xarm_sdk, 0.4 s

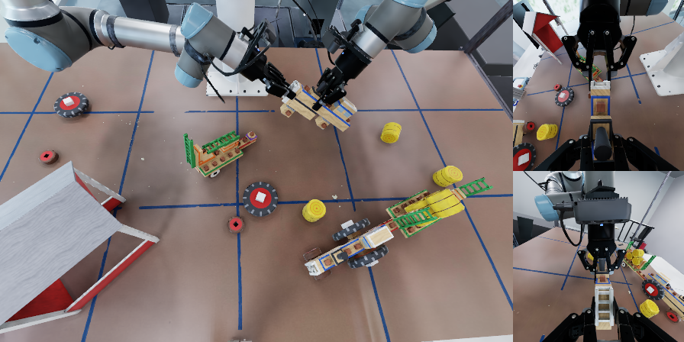R 334 156 236, 18 83 -53, 96 -5 26, 32. L 347 239 202, 22 -48 -85, -96 5 -28, 32. Camera 803 5 700, -42 7 -90, 6 100 5
right.set_servo_cartesian([333.9, 156.0, 235.9, 153.9, -53.8, 108.9])
right.set_gripper_position(309)
left.set_servo_cartesian([347.5, 239.1, 202.1, -162.1, -26.7, -101.0])
left.set_gripper_position(313)

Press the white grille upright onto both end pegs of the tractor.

right.set_servo_cartesian([334.1, 156.4, 235.4, 153.9, -53.8, 108.9])
right.set_gripper_position(544)
left.set_servo_cartesian([347.2, 237.4, 203.7, -162.0, -26.9, -101.2])
left.set_gripper_position(218)
